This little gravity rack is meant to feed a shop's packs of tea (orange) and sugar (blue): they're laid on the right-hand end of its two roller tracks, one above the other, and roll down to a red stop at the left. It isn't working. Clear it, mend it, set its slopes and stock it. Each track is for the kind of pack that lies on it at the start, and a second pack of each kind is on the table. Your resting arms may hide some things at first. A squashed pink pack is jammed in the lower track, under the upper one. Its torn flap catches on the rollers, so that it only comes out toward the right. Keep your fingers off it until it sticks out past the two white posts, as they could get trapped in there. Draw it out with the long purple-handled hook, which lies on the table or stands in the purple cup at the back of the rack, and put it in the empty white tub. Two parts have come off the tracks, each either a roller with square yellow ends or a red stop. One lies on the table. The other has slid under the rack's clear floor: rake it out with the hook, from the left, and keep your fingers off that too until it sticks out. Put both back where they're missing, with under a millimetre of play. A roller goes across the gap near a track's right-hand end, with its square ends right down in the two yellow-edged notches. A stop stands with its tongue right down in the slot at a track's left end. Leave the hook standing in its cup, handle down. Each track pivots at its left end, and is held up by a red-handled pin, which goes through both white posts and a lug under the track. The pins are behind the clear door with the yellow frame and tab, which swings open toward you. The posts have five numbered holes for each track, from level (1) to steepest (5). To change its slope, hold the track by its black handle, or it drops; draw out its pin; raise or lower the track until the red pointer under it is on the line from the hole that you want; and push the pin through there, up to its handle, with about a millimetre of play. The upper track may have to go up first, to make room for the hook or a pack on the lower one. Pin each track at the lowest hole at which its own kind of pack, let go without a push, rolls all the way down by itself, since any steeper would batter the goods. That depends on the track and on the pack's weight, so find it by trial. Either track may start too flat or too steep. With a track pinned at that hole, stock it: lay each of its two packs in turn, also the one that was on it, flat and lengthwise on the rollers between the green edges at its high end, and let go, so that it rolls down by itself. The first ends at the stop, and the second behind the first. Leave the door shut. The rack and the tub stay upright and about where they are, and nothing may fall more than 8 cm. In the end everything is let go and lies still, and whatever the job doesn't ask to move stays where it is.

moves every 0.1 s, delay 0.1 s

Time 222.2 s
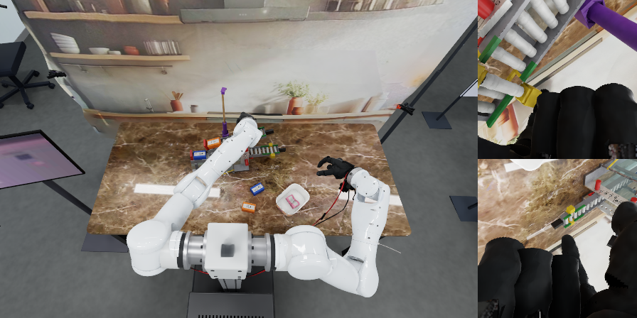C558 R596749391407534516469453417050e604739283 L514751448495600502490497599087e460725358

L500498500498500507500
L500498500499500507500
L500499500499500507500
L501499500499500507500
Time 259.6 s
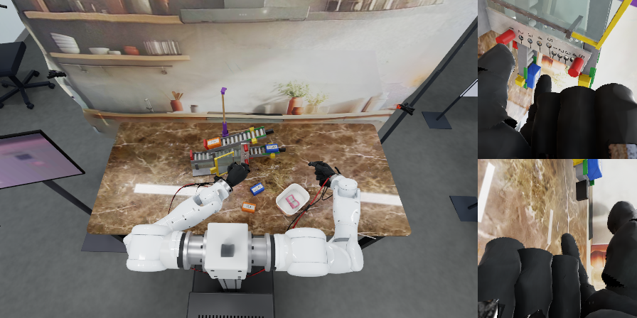C558 R597786421430483569481411459046e598744302 L505775411503569573568446549037e412754316

R476511524489511508500 L516521507511507512500
R474509524489510509500 L514521508511507512500
R473509524489510509500 L513521508511507512500
R482505517494507505500 L508514506507504508500
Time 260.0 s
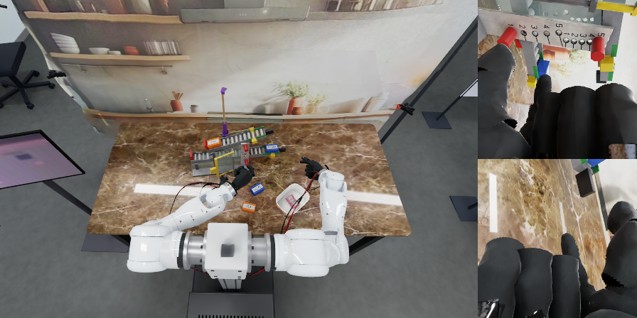C558 R588792430444488582487403477046e590749309 L512783414500555584581451532037e416754321

R481504516494506505500 L507513505507504508500
R479508518491508506500 L509514506509505509500
R478505516494506505500 L507514505507504508500
R483503513495505504500 L506513505507504508500
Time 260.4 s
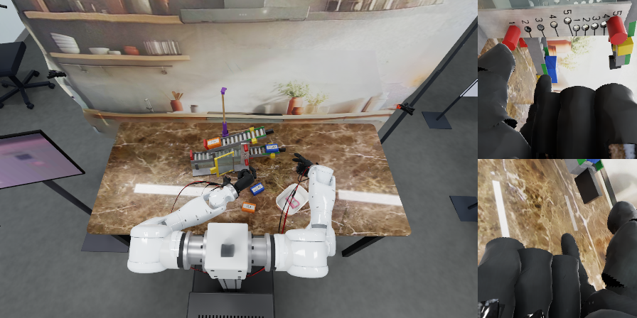C558 R578796438454494589494401490046e581752317 L515789416499543590589459520037e420754325

R485504511495505504500 L506513506508504508500
R485503511496504504500 L505513505506504507500
R490502508497503502500 L504509504504503505500
R493501506498503502500 L504507504505503505500
